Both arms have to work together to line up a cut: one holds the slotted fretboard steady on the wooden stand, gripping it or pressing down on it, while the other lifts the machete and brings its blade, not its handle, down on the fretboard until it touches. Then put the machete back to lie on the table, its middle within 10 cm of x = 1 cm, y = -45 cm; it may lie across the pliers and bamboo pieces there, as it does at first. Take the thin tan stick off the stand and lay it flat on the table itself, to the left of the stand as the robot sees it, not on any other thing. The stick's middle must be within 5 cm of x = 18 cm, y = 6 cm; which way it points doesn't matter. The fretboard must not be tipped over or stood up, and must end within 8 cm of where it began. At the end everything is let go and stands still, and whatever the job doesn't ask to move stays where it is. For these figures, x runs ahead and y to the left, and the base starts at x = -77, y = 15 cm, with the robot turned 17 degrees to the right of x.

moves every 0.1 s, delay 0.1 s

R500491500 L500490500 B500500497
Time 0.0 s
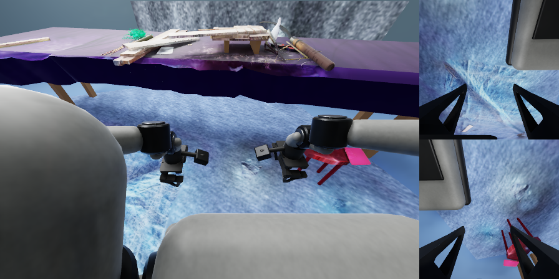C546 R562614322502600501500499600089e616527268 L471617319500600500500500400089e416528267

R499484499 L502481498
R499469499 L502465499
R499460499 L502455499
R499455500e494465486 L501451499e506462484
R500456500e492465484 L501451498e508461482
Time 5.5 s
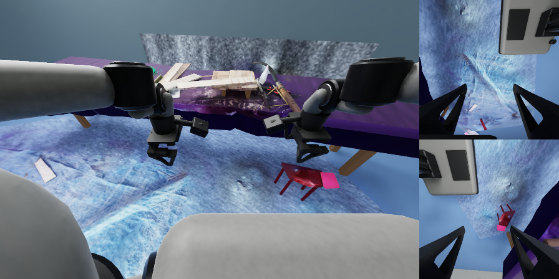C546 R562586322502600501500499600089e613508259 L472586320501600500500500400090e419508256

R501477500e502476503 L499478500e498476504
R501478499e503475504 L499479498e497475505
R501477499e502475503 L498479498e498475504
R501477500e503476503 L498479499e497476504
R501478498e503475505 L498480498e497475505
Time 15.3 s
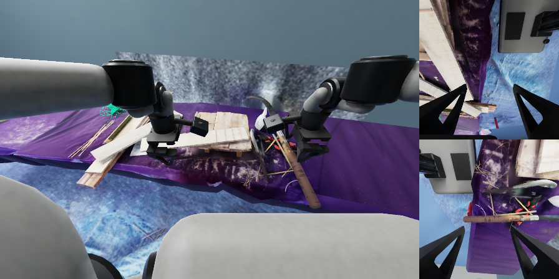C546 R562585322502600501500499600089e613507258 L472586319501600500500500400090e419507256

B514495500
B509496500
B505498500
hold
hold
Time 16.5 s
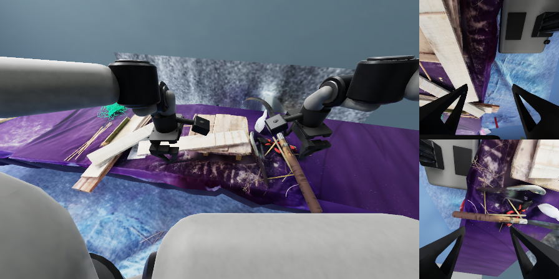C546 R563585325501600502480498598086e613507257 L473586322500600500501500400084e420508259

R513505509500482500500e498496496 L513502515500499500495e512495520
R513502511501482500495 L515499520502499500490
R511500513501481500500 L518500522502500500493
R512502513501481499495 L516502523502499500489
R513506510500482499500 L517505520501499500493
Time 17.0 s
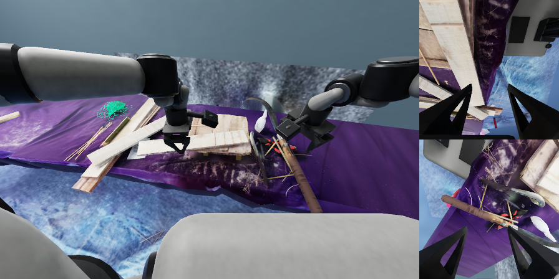C546 R568587330501600502449499586077e613507256 L478588330500600500504500400067e425509270

R512506509499481500495 L517503521501499499489
R512505511500481500500 L517503521501499499493
R510506510500481500495 L516503521500498500489
R507506509500481500500 L517504521500498500493
R507507510500481500495 L518504520500499500489
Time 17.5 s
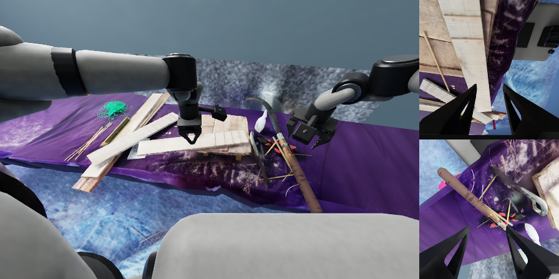C546 R575590334501600501424501565070e614510259 L485590340500600500507500400048e430514281

R506507510500481500500 L517504519500499500493
R504509508500481501495 L515505518501499500488
R503509507500480501500 L514506517501499500493
R504513507500480501500 L512510514501499500494
R505517508500481501500 L510511513
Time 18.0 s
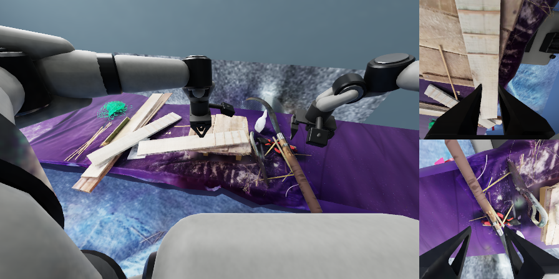C546 R578593339502600501406501535063e613514266 L492594348500600499510499401030e437518290

R503521505499483501500 L507511509
R500521503499485501500 L504509508
R498518502499487501500 L503507506
R498511501500493501500 L501504505
R498508500500495501495 L501502504
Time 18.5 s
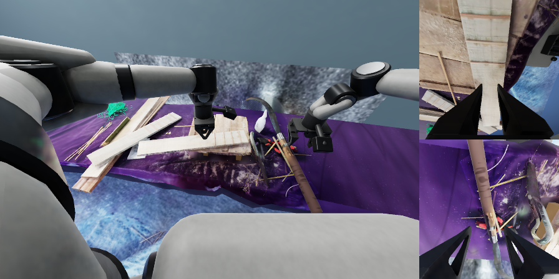C546 R580602341502600501401501511063e613520273 L494599350500600499511499401029e439522294

R499508500500494501495 L501501504
R498508500500494501500 L501501504
R497508500499495501500 L501501503
R498506500499496501500 L500501504
R498505500500496501500 L500501504
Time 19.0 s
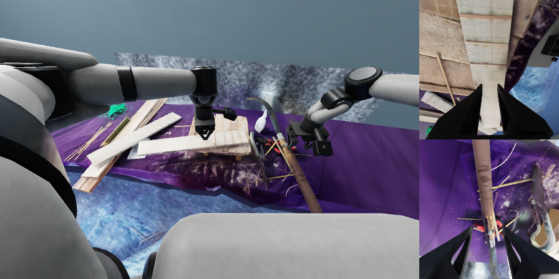C546 R580605341501600501400501503058e613523274 L495600350501600499511499401029e439523294

R499506500500496500500 L500500504
R499506499500496500500 L501500503
R497504499500497501500 L501500504
R498501499 L501499503
R497500499 L501499503
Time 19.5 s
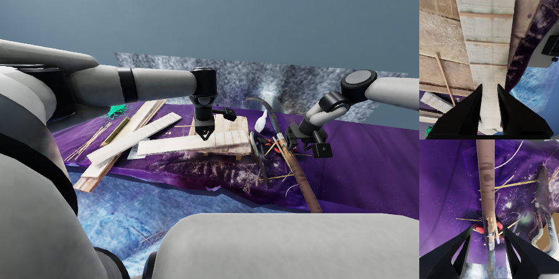C546 R580608341502600502400502499058e613524275 L494601351501600499511499401029e439524294

R498499500 L501499503
R498499500 L501498502
R498499500 L501499502
hold
hold
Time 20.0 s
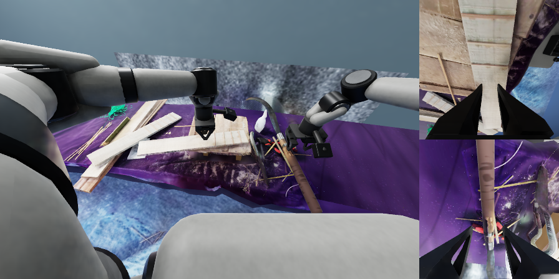C546 R580607341501600502400501498058e613525275 L495601351500600500511500401029e439524294

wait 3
R500508499 L499504500
R499516498500499500500 L499510499
R499521497 L500510499
R499518498 L500506498
R499514500500500501500 L500503499
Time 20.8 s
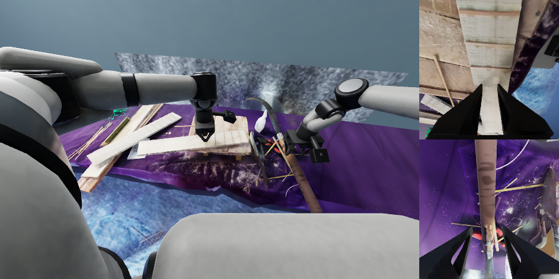C546 R580614340501600501400501496058e613528276 L495604351501600501511501401029e439526295

R499510500
R500508500 L500502499
R501507501 L500502500
R501506501 L500502499
R500505501500500500500 L500502499
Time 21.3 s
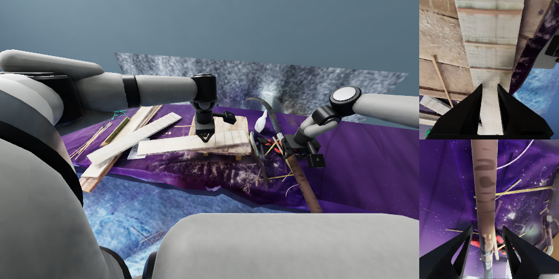C546 R579619340500600501400500495058e613531277 L495605352501600501511501401029e439526295

R501504501
R501504501 L500502499
R503505501 L500503499
R503503501 L500503499
R502501501500501500460 L500502499
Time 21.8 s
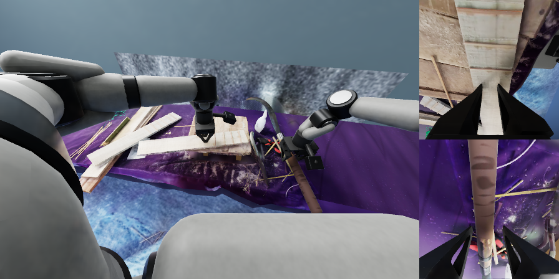C546 R579621340500600501400500494058e613532277 L495605352501600501511501401029e439526295

R502500501501501500460 L499502498
R502500501501501500460 L500502498
R501500501500501500469 L500502498
R501500501500501500469 L500502499
R501500500500501500469 L500502499
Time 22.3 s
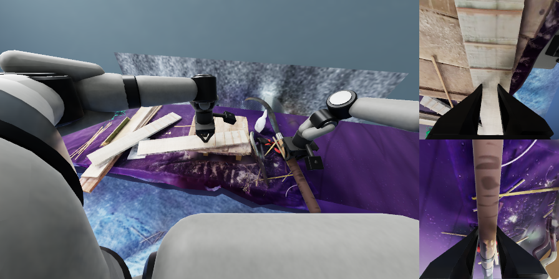C546 R579621340500600501400500494032e613532277 L495605352501600501511501401029e439526295

L500503498
L500502498
L500502498
L500502498
L500502498
L500502498
L500502498
L499502499
R501489500 L500502498
R501478500 L500502498
R501460501 L500502498
R505443504 L499502498
R499438499502498498490 L499502499
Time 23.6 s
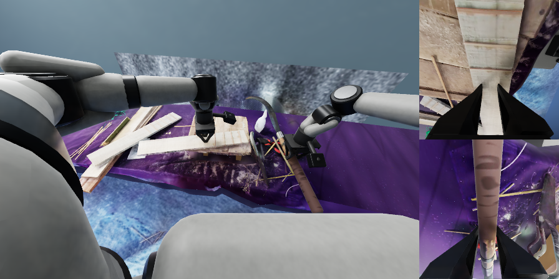C546 R578614339498600499400498495032e613528276 L495605352501600501511501401029e439526295

R492442489501496498490 L500502498
R485463478499493498490 L499502498
R483480473498491498490 L500502498
R483490471498491498490 L499502499
R483490471498491498490 L500502498
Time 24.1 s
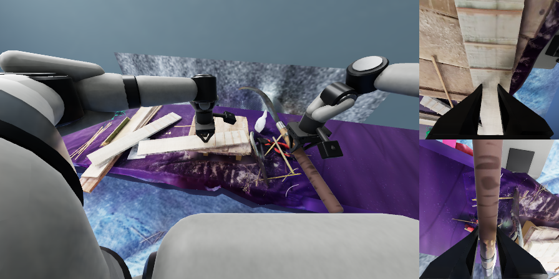C546 R571598330500600497401500486032e612517271 L495605352501600501511501401029e439526295

R483489473499492498490 L500502498
R483490475499492499490 L500502498
R482493473498492499490 L500502498
R482494472498492498490 L500502498
R481494472498492498490 L500502498
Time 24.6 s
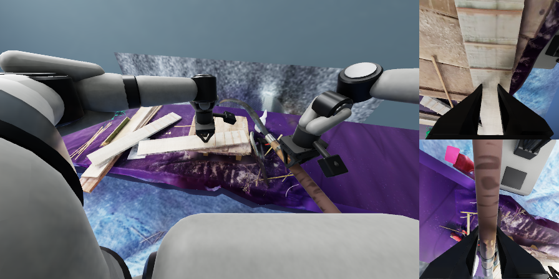C546 R561597314502600491404500471032e612514268 L495605352501600501511501401029e439526295

R483496476499495499490 L499502498
R486499481500497499490 L500502499
R490500485 L500502498
R494499488 L499502498
R498498494502499498490 L499502498
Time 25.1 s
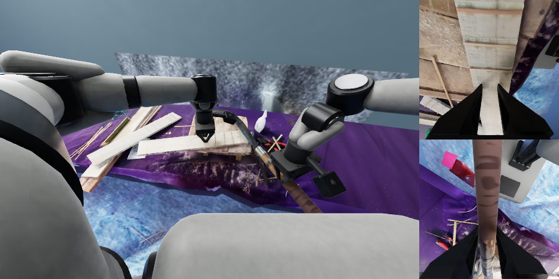C546 R553598303503599488406499465032e612514267 L495605352501600501511501401029e439526295

R499499495 L500502499
R499500496 L500502498
R498500495 L500502498
R500500496 L499502498
R500500496 L500502498
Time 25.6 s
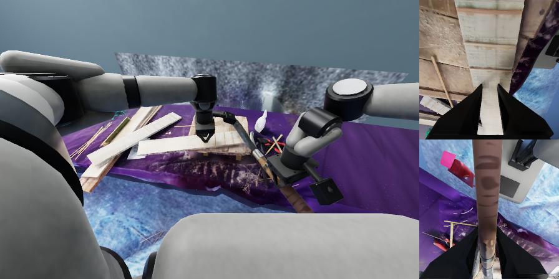C546 R550598300504599490407500464032e612514266 L495605352501600501511501401029e439526295

R500500495 L499502499
R500500495 L499502498
R500500496 L500502498
R501499498e497493499 L500502498
R502498499e497493499 L499502498
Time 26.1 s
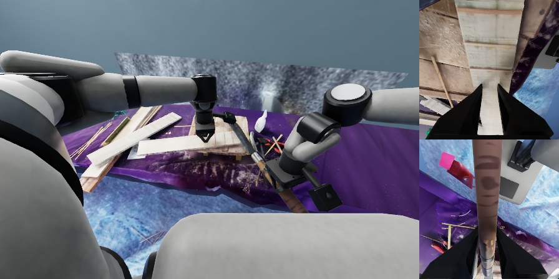C546 R549600298504599490407500464032e612514266 L495605352501600501511501401029e439526295

R501496502 L500502498
R500496504 L500502498
R500496504 L499502499
R500497504 L499502498
R500497503 L499502498
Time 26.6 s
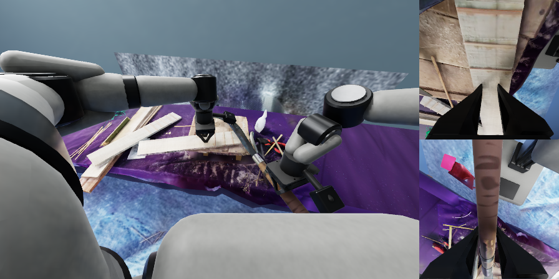C546 R550600297505599489407501464032e612513265 L495605352501600501511501401029e439526295

R500498502 L500502498
R500498501 L500502498
L499503498
L500502498
L500502499
R500501500 L499503498
R500504500 L499504498
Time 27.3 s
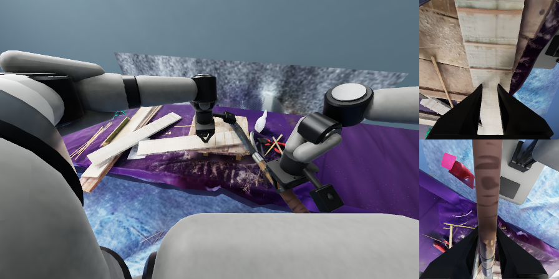C546 R550599298505599490407501464032e612513266 L495605352501600501511501401029e439526295

R500506499 L500504498
R500508498 L500505498
R500507498 L499505499
R500507497 L499505498
R500506497 L499505498
